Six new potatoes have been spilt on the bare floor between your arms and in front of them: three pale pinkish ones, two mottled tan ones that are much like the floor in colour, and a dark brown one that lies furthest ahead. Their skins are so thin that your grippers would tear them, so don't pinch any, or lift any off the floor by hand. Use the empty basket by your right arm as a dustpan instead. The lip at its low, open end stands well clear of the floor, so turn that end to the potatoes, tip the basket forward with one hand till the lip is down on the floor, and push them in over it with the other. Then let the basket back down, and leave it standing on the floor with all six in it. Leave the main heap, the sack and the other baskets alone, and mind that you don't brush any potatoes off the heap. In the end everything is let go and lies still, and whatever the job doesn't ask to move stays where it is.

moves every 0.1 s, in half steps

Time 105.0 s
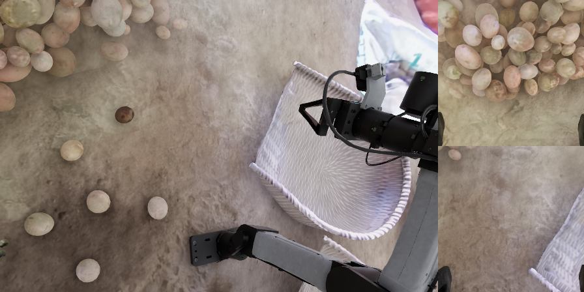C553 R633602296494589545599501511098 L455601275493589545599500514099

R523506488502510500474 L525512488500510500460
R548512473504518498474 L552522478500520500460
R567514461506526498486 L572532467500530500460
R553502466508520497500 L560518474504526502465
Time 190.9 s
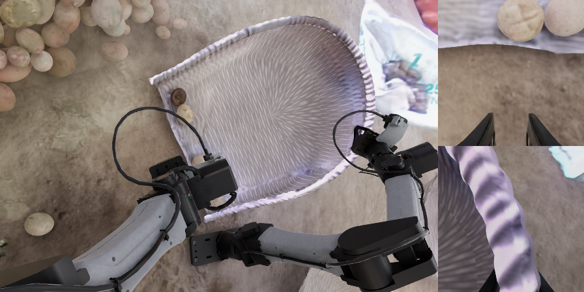C553 R712628301537560571593478471021 L584660263545586525548501412025

R465460484504498494490 L428462469503500488500
R471466484 L447458478503500488500
R471464486504500496490 L449458480505500486500
R471462486504500494490 L445464478505500486500
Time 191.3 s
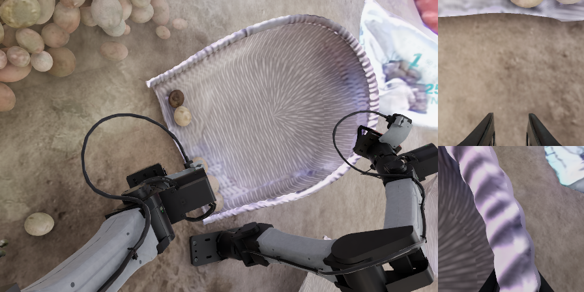C553 R709623300539558572592474471021 L573660259545586526548501412025

R469454486505500492490 L426472469503498488500
R471462486504500494490 L445468478503500488500
R473462488502500494490 L449468478503500488500
R473462486502502494490 L446472476503500488500
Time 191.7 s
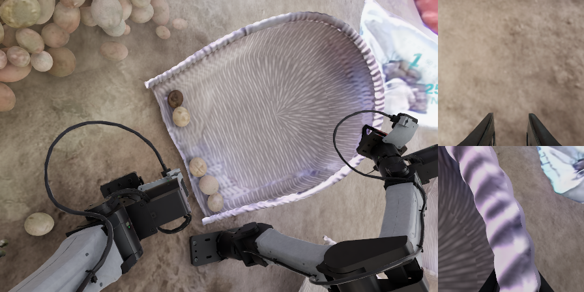C553 R706618299541555573591470471021 L562661254545585527549501413025

R471456484502502494490 L426480467503500490500
R473462486502500494490 L444478474503500490500
R475466486504500494490 L446478476503500490500
R477472486 L442482474503500492500
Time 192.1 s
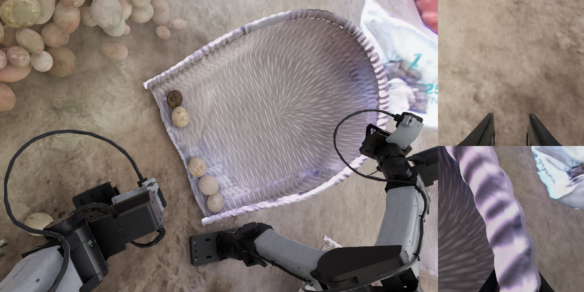C553 R704614298543552573590467470021 L552661250545585527550501413025

R477472484504502496490 L422488467500500494500
R479476487 L440486474500500494500
R479474487504500496490 L438490472
R479474487504500496490 L432498465
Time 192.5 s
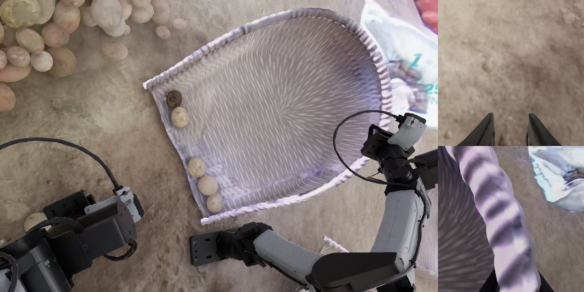C553 R702611297545550574589465470021 L542660246547584529552501414025

R477472486504500496490 L415504458
R479476487 L432500465
R477474488504500496490 L434500465
R475472488504500494490 L431506459
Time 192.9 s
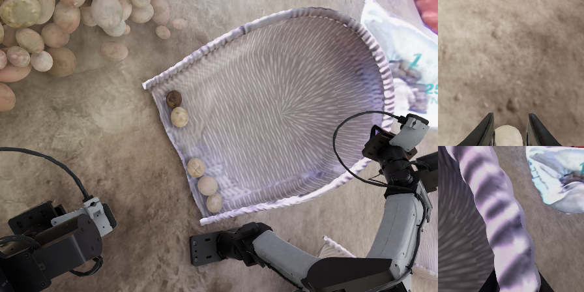C553 R700608296546548574588463469021 L531661243547583531553502415025

R473470486504500494490 L413512452496504502500
R477474488504500496490 L431510459496504502500
R479478488504500496490 L431514457494506504500
R479480488504500496490 L425518455494506504500
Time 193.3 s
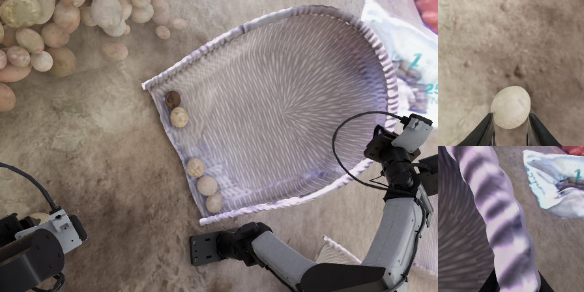C553 R698605295548545575587461469021 L521661239547582532555502416025

R477476486504500494490 L411524448494506506500
R479478488 L431518453494508504500
R484486493 L457546461492510505500
R490492493 L478570468489510507500
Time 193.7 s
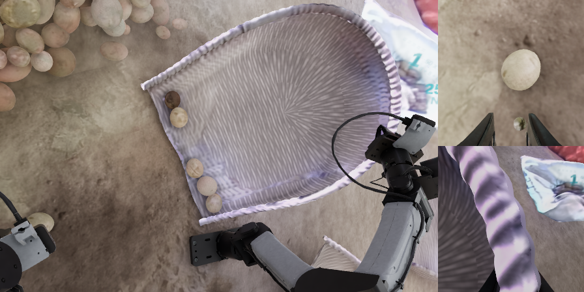C553 R696602294548543576586459469021 L512664235546582533555502417025

R492496493 L488574473492510503500
R492496493 L509548491498508496500
R492496493 L526526504503508490500
R492496493 L534516508505508488500
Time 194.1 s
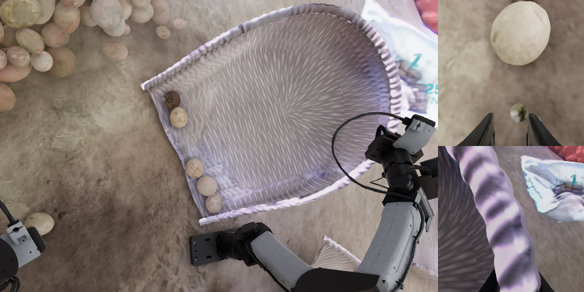C553 R696602294548543576586459469021 L510674233542586529555501416025

R492496493 L533510510505506488500
R492496493 L533502510505506486500
R492496493 L533496512505504488500
R492496493 L531498510505504488500
